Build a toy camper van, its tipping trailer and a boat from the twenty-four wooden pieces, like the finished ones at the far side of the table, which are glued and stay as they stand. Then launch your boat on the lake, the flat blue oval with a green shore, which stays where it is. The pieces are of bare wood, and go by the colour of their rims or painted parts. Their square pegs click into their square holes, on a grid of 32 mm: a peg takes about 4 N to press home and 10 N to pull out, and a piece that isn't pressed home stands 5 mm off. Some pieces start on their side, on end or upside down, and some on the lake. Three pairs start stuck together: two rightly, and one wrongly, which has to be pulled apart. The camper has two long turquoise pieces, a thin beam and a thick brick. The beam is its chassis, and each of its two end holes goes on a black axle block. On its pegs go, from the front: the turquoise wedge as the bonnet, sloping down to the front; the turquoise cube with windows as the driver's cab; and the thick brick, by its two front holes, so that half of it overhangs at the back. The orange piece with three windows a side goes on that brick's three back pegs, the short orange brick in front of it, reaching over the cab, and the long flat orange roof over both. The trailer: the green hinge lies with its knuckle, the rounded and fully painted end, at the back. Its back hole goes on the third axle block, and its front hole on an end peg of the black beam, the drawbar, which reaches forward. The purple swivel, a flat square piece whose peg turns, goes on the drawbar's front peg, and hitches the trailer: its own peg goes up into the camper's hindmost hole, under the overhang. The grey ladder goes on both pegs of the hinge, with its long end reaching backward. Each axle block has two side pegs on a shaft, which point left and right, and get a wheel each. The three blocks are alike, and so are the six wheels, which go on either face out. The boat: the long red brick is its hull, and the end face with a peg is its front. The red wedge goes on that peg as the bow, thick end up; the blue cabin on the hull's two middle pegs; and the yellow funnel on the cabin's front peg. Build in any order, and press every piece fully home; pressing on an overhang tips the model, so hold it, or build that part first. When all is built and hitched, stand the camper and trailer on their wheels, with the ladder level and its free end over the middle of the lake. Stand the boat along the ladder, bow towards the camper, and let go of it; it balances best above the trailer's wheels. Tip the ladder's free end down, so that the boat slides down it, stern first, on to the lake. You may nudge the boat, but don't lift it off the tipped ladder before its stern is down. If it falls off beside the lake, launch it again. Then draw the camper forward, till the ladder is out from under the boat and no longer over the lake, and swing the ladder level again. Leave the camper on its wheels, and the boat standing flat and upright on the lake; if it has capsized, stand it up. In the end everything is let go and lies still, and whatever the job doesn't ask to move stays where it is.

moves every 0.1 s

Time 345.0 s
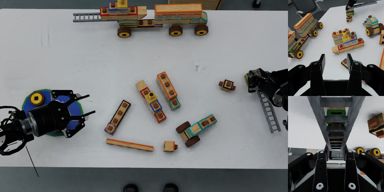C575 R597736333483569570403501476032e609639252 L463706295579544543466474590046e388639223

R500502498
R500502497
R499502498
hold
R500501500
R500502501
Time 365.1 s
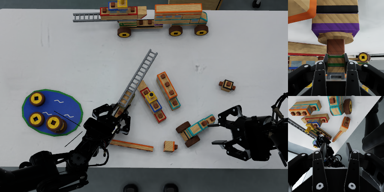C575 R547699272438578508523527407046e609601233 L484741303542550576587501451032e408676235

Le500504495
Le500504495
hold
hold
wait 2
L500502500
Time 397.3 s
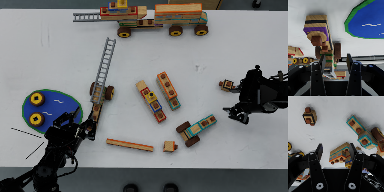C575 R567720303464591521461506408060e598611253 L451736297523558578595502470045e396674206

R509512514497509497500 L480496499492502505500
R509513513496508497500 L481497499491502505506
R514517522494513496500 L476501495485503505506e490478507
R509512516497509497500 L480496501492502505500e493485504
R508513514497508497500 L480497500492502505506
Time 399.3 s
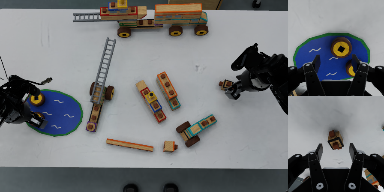C575 R577739321481597518431501428060e589634264 L411738290504600504587499451064e394644235

L493506501498500502500e506491511
L494506500498501501500e507489512
L491503503499501503500
L492504502498500502500
L494505501
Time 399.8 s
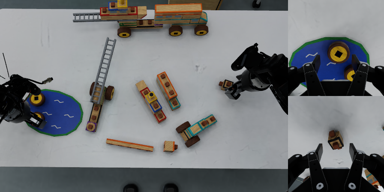C575 R577739321481597518431501428060e589634264 L409741290503600500587498451064e396643239

L494502502
L496500501e503493505
L497500501e503493505
L496499503
L497499502
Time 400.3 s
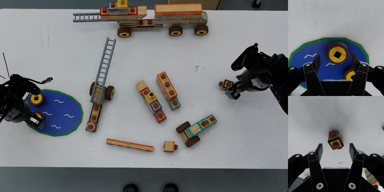C575 R577739321481597518431501428060e589634264 L409741290502600499587498450064e397642241

L496499501
L497500501
L498500500
hold
hold
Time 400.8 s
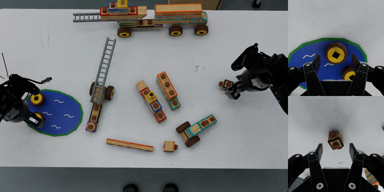C575 R577739321481597518431501428060e589634264 L408741290502600500587498451064e398642241

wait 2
R498510501 L500510500500500501500
R496519503 L500520501500499502500
R494520502 L502521499
R494515501 L503516499e507504509
R495510500 L501510499e507500509
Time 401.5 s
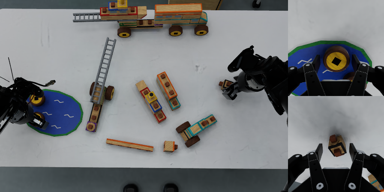C575 R577746322482597519431501428060e587641265 L408749290501600500588499452064e399645243

R495507500 L499506501
R496504500499499501460 L500503502500500501460
R496502500499499501460 L501502500499500501460
R498501500500500500460 L501501499499500500460
R498501499500500500463 L501502500500500500460
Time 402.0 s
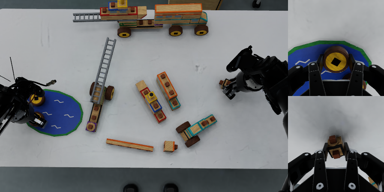C575 R576747323482597518431501428038e586642265 L408750291500600500588500452052e400644244

R498501498500500500464 L501502499500500500460
R498501498500500500464 L501502499500500500460
R498486498 L501487499
R497472498 L502472499
R485465495504496506490 L516461500500495498490
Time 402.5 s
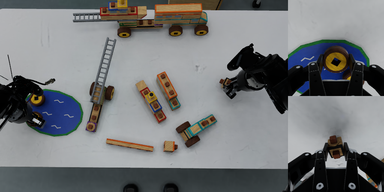C575 R574740322480596519432500427036e588636264 L409743290500600499589499454052e399640243

R473466487507493512490 L530459498500491497490e496474494
R471476483506494512490e526477486 L534468498501492496490e499477498
R475483487505495511490e521488488 L529476498501493498490
R475487487505495511490 L529480496500492498490
R487493492503497506490 L518488498500496498490
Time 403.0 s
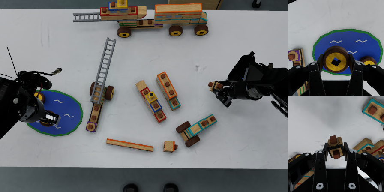C575 R562730315461588526439496420036e597626259 L425729288506600499595494468052e398632241

R485493491502497506490 L517488499500496498490e507483505
R479491490504496508490 L525484497499493498490e510477507
R475490487505495510490 L531479500500493498490
R486493492503497506490 L519488500501497499490
R486494491503497506490 L518489498501497499490
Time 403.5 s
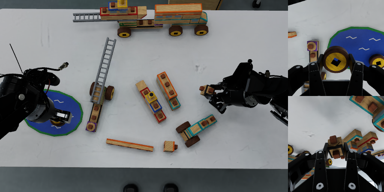C575 R553726311449581529445495416036e601625257 L436722287510599499597490479052e402624243

R480491489505496508490 L526485496500493498490e513478505
R476491485505495510490 L531481497500493497490e517473507
R486495491502497506490 L517487500500497499490
R486495491502497506490 L518488499500496499490
R479491489504495508490 L526485497500493498490
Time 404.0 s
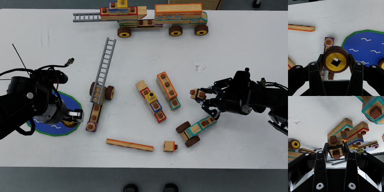C575 R544722306436571531452495412036e604626255 L448715285515599500599485493052e407615245

R476491485505495509490 L532481497500493497490e520475504
R486494491503497506490e506505497 L518489498500496499490e519478504
R486494490502497506490 L517488499501497500490
R480491489504496509490 L526484496500494498490
R476491485504495510490 L532481496500493497490
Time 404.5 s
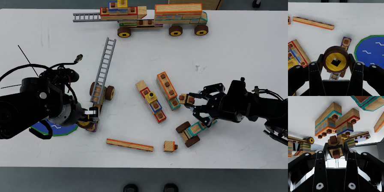C575 R534718301425559531459496409036e606629254 L461707283519598501598481506052e414606245

R486496490502497506490 L519489498500496499490e521480501
R485495490503497506490 L519489498500497499490e525477500
R479491488505495508490 L525484497500494499490
R475491484504494509490 L531481497500493498490
R484495491502497506490e506513497 L518489498500496499490
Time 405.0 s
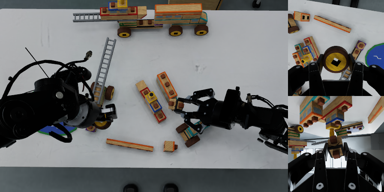C575 R525714296417547529466498406036e606633254 L473700282523597503596477517052e424598245

R484495490502497506490e507515495 L519489498501496499490e524482495
R481491489504496509490 L526485496500493497490e531478492
R476490485505495510490 L530482497501494498490
R472489483505494511490 L527485497500493499490
R469487481506493513490e500527498 L527487496500494498490
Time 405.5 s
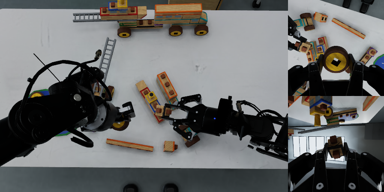C575 R514709290408530525475503403036e606641254 L487692280527596506591472530052e435591242

R478492486504495509490e504526494 L519492498500496499490e525488492
R480493489503496509490 L512501499e526491495
R477491487505495509490 L508507501501499501490
R477491486504495509490 L508507500
R487495492502497505490e502520493 L505505499
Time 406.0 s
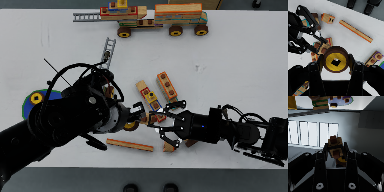C575 R503705284403514519482507402036e605651254 L492693279528596507590472534052e443588241

R489496494502498504490e505521490 L502503499e511497498
R490495495502498506490 Le511496496
R489495493502497505490
R490496493501498504490
R492496494501498503490e502517491
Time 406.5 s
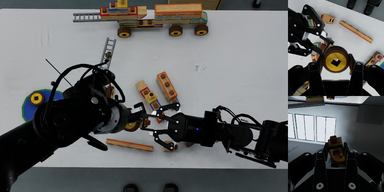C575 R499703281401506515485510402036e605658252 L493693279528596507590471534052e446587240

R492497495501498503490e503519489
R494497497501499504490
R493497495501498503490 Le508497497
R493497495501498502490 Le508497496
R496497496e501511493
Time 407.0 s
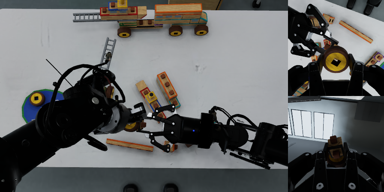C575 R496702280401502513487512402036e605663249 L493693279528596507590472533052e447587240

R498498498e502510492
hold
hold
hold
hold
